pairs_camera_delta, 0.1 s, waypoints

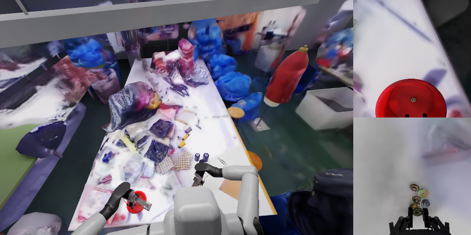R 185 571 1164, 4 70 72, -82 -39 42, 17. L -304 633 1003, 3 70 71, -38 67 -64, 25. Camera 1247, -3 -70 -72

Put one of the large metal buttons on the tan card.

R: position x=+2 y=+1 z=+0 rotation rx=-0.1 ry=+0.0 rz=-0.1 grip=-17 | L: position x=-1 y=+1 z=+0 rotation rx=+0.2 ry=+0.5 rz=+0.4 grip=+1
